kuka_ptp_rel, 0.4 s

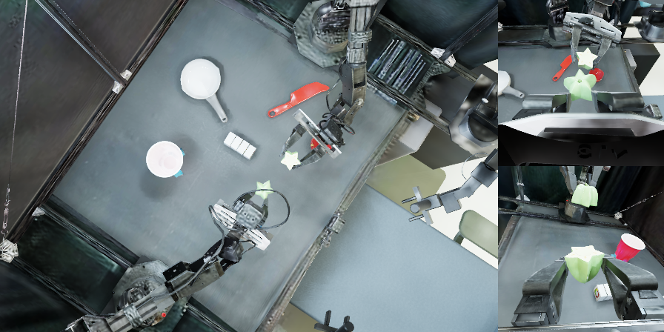R joints 38 -4 48 -111 56 122, -108 -58 200, 23 96 -18, 95 -17 26, 38. L joints -25 -21 32 43 31 -51, -98 69 258, -1 -83 -56, -100 2 -1, 25. Camera -99 117 1417, 5 -9 -99, -83 -55 0

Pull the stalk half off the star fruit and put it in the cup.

R: PTP_REL {A1 -3.01, A2 -2.88, A3 -2.02, A4 16.62, A5 -1.07, A6 -22.54}
R: GRIP(0.0)
L: PTP_REL {A1 13.55, A2 0.08, A3 -4.15, A4 -26.91, A5 8.87, A6 31.53}
L: GRIP(0.0)
